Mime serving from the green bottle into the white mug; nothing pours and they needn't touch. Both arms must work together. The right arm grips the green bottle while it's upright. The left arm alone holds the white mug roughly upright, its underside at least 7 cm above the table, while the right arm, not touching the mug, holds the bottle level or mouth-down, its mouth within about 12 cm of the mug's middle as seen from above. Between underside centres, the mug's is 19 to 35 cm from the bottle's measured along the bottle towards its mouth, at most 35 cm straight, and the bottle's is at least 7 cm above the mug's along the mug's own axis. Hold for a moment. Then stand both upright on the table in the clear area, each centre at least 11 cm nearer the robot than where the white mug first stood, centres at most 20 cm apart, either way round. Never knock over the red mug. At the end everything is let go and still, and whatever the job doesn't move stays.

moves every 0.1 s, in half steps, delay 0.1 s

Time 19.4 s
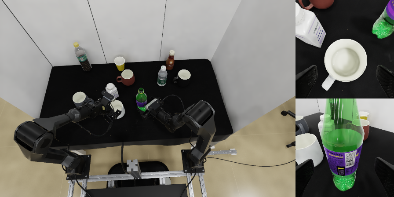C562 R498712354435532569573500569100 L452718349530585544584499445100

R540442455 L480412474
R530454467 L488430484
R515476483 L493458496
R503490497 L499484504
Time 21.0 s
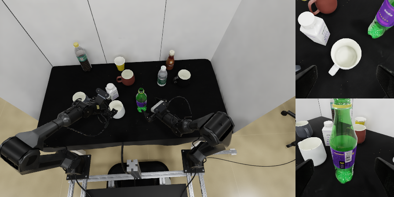C562 R503704349435531569573500569100 L450707346530585544584499446100

hold
hold
hold
hold
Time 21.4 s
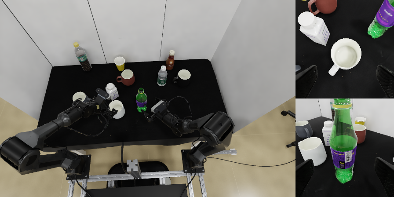C562 R503704349435531569573500569100 L450707346530585544584499446100

hold
hold
hold
hold
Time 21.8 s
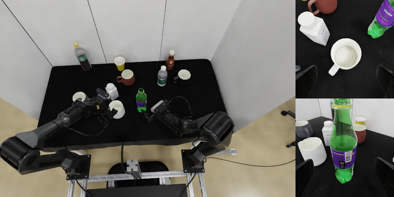C562 R503704349435531569573500569100 L450707346530585544584499446100

done
